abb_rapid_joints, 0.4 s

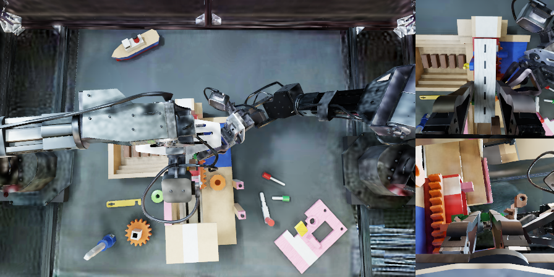R joints -27 32 31 118 82 -61, 33 10 125, -56 82 7, 14 0 99, 13. L joints 8 13 -2 -1 79 93, 60 52 170, -2 0 -100, 7 -100 0, 31. Camera 0 1 699, 12 0 -99, 1 -100 0
T_ROB_R: MoveAbsJ [-27.3,32.2,31.2,118.2,81.8,-60.6], vmax, fine, tool0;
T_ROB_R: g_MoveTo 12.5;
T_ROB_L: MoveAbsJ [8.5,12.7,-2.5,-1.2,79.4,93.2], vmax, fine, tool0;
T_ROB_L: g_MoveTo 31.0;

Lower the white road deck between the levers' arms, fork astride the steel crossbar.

T_ROB_R: g_MoveTo 0.0;
T_ROB_L: MoveAbsJ [8.4,13.3,-3.1,-1.2,79.2,92.9], vmax, fine, tool0;
T_ROB_L: g_MoveTo 0.0;
